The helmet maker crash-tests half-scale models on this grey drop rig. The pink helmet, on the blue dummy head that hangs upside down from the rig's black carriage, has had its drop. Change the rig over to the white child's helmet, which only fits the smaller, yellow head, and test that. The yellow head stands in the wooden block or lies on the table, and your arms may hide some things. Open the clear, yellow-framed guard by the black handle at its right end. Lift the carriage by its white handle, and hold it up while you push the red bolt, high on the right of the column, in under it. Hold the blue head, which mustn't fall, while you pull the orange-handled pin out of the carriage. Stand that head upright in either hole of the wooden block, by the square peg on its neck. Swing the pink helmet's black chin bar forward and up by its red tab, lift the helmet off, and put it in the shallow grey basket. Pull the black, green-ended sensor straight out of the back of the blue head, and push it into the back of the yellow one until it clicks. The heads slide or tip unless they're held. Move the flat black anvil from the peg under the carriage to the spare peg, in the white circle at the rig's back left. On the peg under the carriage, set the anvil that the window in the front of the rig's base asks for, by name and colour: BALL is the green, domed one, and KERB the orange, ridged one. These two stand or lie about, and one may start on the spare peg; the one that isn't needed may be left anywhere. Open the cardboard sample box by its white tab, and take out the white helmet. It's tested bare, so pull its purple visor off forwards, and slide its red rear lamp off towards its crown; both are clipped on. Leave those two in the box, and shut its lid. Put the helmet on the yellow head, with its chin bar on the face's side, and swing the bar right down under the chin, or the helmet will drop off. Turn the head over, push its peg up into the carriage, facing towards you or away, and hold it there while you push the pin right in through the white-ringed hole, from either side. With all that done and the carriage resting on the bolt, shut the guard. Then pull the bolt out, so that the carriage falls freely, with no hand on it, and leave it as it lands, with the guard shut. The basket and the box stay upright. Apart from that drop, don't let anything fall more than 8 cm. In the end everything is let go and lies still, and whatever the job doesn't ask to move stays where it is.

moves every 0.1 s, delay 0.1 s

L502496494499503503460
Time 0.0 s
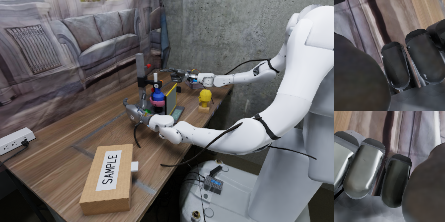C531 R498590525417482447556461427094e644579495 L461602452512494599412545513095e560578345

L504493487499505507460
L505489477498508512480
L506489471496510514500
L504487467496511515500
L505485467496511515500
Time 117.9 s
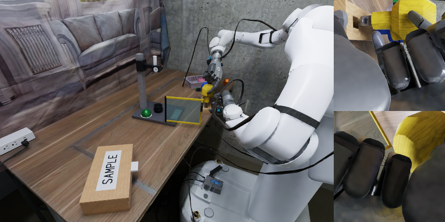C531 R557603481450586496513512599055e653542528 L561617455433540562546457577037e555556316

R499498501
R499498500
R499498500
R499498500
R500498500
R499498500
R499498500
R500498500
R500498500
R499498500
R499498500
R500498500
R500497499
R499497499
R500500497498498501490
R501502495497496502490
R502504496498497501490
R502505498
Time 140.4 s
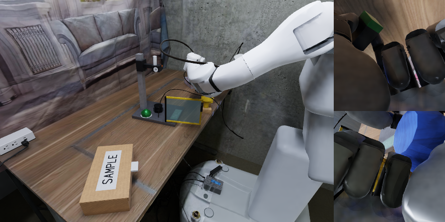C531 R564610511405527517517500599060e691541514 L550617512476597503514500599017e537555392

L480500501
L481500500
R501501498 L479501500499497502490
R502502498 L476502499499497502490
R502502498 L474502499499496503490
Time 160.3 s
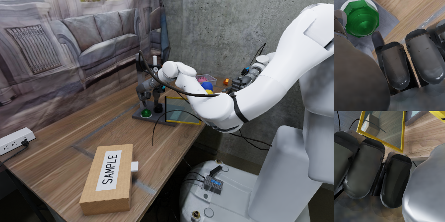C531 R580603473405525518519500598078e712533498 L476615452495598482406502535039e540565353

hold
hold
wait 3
L493508508501500501540
L487515515501499501540
L492514511500500500522
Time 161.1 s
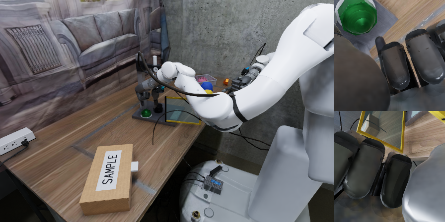C531 R580603473405525518519500598078e712533498 L473617455495598483406501533076e540566355

L495515507
L494516505501500500500
L496518505
L498516503
L500511502
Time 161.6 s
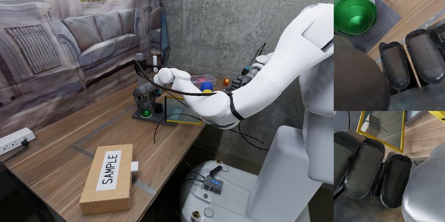C531 R580603473405525518519500598078e712533498 L470623458494599484406500533079e541567360

L501509500
L502509500
L502510499
L503511499
L503510499
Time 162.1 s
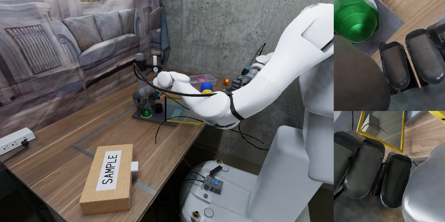C531 R580603473405525518519500598078e712533498 L469627458494599484406500533079e541568360

L503510500
L503507500
L503505500
L503503501
L502503501
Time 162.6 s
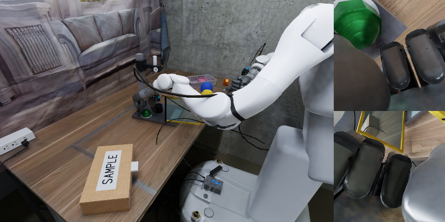C531 R580603473405525518519500598078e712533498 L469629457495599484406500533079e542568360

L502502501
L502502500
L503502501
L502501501
L502501501
L502502501
L502502501
L502502501
L503501501
L503501501500501500460
L502501500500501500460
L502501500500500500460
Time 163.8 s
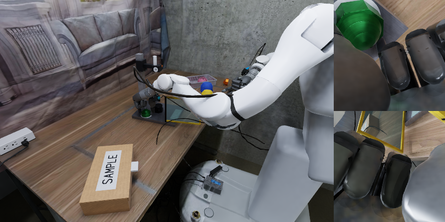C531 R580603473405525518519500598078e712533498 L470629458495599484406501534052e542568360

L500500499500500501460
L500500499500500501460
L501500499500500501460
hold
hold
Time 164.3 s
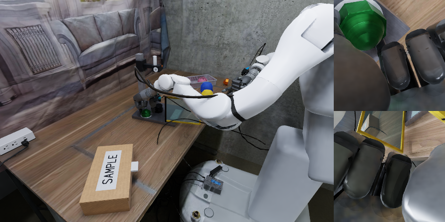C531 R580603473405525518519500598078e711534499 L470629458494598484406500533052e542568359

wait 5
R488498503 L499489500
R475495507499499501500 L499478499
R466493510 L494479488504499499490
R464495511 L487484479509499500490
R463494509500499501500 L483488471510498500490
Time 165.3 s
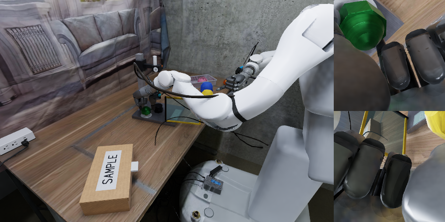C531 R569601476405525517518501598078e704537505 L469623454495599489406499533052e542567354

R478496505 L490493481506499500490
R477499505e484514507 L489494480507499500490
R470502504499501498500e477519510 L487493476511499499490
R461498505499501498500 L480493464511497500490
R475497502 L485494475507497501490
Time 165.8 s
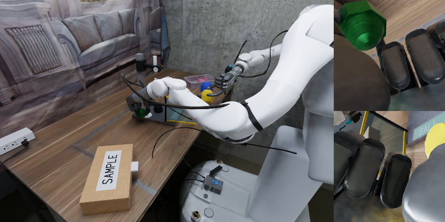C531 R554601479405527517519502598078e692543512 L463621441497600505405496531052e546566341

R475500501501501498500e480519504 L487495477508498500490
R470505500500502495500e473527503 L486494475511499499490
R461501499500501496500 L477495463511497500490
R473498498 L482497473507497501490
R474501498500501497500 L485497475507498500490
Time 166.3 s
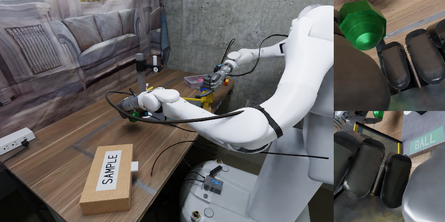C531 R541602480407532520521500598078e678553515 L456619429497598519404492526052e550564330

R470507497499503493500 L485496474511499499490
R462506497499503493500 L477496463511497500490
R475501497500501497500 L483498474507497500490
R475504498500502496500 L487498481505498500490
R470510497500503492500 L489496485507499500490
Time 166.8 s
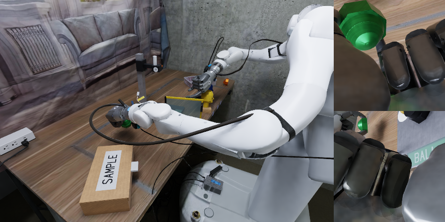C531 R528606480412542524525498597078e662561515 L450618419498594534404489524052e552563326

R463509496500503491500 L486496479508498500490
R475503497500502495500 L489497484505498500490
R476505498500503495500 L494498492
R474510498499504493500 L498496500
R472508496499503494500 L498496501
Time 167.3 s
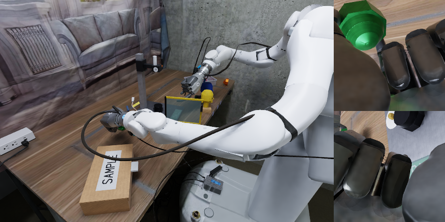C531 R514611479420553528531495595078e644565513 L447618413498592539403488521052e553563325

R478506498499502495500e468497497 L498496501
R486505499499502496500e479496499 L498496501
R488504499500502497500 L498496501
R489504498500501497500 L498496501
R490503497499501497500 L498496501
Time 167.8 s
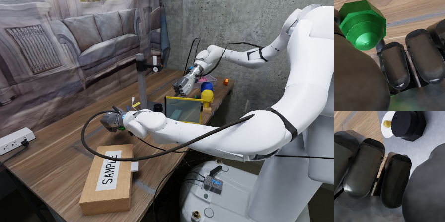C531 R506614478425559531534494594078e632565511 L447618413498592539403488521052e553563325

R492503499 L499497501
R493503498499501498500 L499499500
R493503498
R492502498500501498500
R493502498
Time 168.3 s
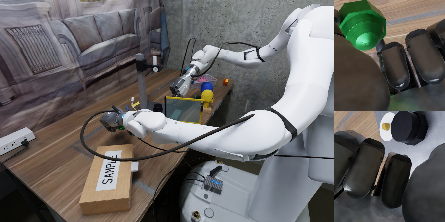C531 R503615478428562532535493593078e626565509 L447617413497592540403488521052e552562325

R496500498
hold
hold
hold
R493505493498500499500
R486509487497499499500
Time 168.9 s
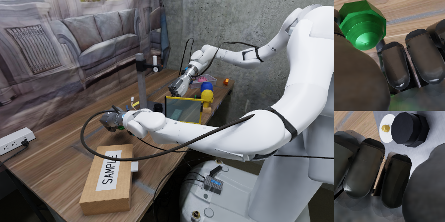C531 R501616477429562532536494593078e623565508 L447617413497592540403488521052e552563325

R480513482496499500500
R479514483496499500500
R482513486496499500500
R485512494
R487511499
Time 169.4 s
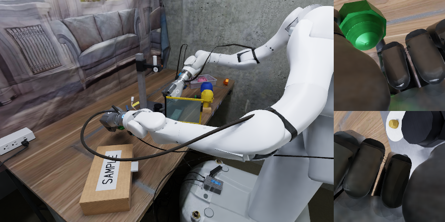C531 R492622471428564527534499594078e616565503 L447617413497592540403488521052e552563325

R489509499
R492506499
R493505500
R494505501
R494504501
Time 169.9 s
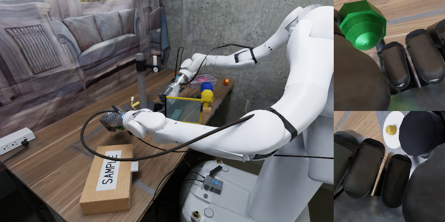C531 R488626471428564527534499594078e612564501 L447617413497592540403488521052e552563325

R494504501
R494504501
R496503500
hold
hold
